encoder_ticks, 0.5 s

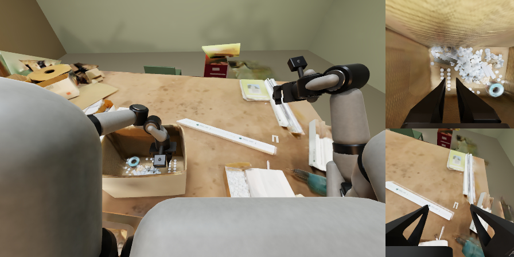R joints -8 30 18 -136 47 89 19, 553 -309 344, 75 -13 -65, 2 -98 21, 89. L joints -46 45 -61 -84 -33 -58 -73, 385 174 109, -31 0 -95, -5 100 2, 21. Torso joints 707. Base. Camera 62 58 659, 70 0 -72, 0 -100 0
1958,2388,2255,498,2578,3062,2267,89,1525,2560,1349,1090,1669,1384,1215,21,707,0,0,2048

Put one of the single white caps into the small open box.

1958,2388,2255,498,2578,3062,2267,89,1599,2503,1390,1158,1562,1370,1259,23,707,0,0,2048
